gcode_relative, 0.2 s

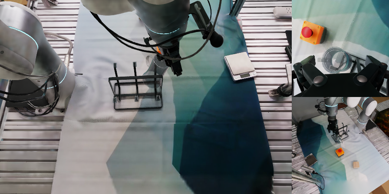R 431 49 187, 13 25 -96, 40 -90 -18, 92. Camera 363 -365 831, -2 38 -92, 100 1 -2

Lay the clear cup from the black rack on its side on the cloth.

G91 G1 X-17.3 Y4.7 Z0.9 A1.2 B-4.6 C5.5 S92.8
